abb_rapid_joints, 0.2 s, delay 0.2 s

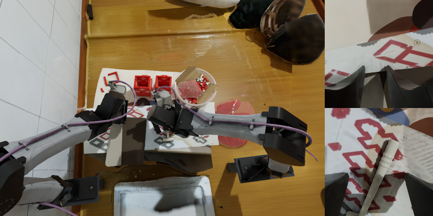R joints 64 118 80 -27 23 40, 239 -16 18, 52 18 -84, 32 -95 0, 87. L joints -42 97 49 -10 -14 -21, 292 184 18, 55 -15 -82, -27 -96 0, 34. Camera 46 25 741, 33 -4 -94, -12 -99 0
T_ROB_R: MoveAbsJ [63.7,118.5,79.8,-26.5,22.8,40.1], vmax, fine, tool0;
T_ROB_R: g_MoveTo 87.0;
T_ROB_L: MoveAbsJ [-41.6,97.1,49.3,-10.0,-14.4,-21.2], vmax, fine, tool0;
T_ROB_L: g_MoveTo 33.5;

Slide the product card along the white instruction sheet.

T_ROB_R: MoveAbsJ [63.7,116.5,82.9,-33.2,23.0,41.1], vmax, fine, tool0;
T_ROB_L: MoveAbsJ [-41.5,95.4,54.2,-18.7,-13.7,-21.0], vmax, fine, tool0;
T_ROB_L: g_MoveTo 33.9;
